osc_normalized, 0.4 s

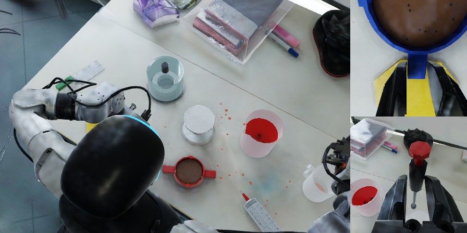R 315 -310 289, 93 18 -33, 21 -97 7, 17. L 209 179 23, -1 -8 -100, -100 9 1, 18. Camera -79 -151 927, 39 22 -89, 50 -87 0

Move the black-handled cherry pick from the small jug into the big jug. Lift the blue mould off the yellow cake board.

[0.173, 0.558, -0.016, 0.002, 0.061, 0.311, 1.00, -0.002, 0.000, 0.005, -0.007, 0.005, -0.002, 0.02]
